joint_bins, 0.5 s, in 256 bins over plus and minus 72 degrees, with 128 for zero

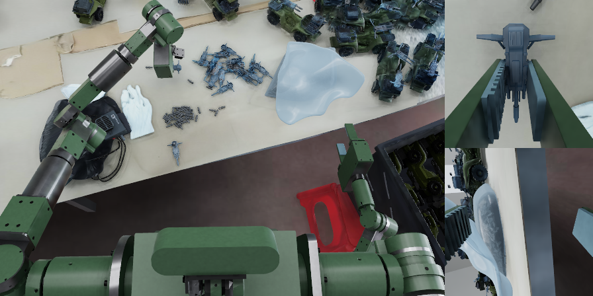R joints 72 -97 -63 -125 38 46 53, 400 -399 15, 93 0 -37, -37 3 -93, 86. L joints -150 -95 141 -65 -41 105 39, 621 140 70, 5 -2 -100, -100 -1 -5, 16. Camera 20 -3 1099, 31 -2 -95, -2 -100 1

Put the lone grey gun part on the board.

128 128 128 128 128 128 128 255 118 123 125 175 133 94 155 0
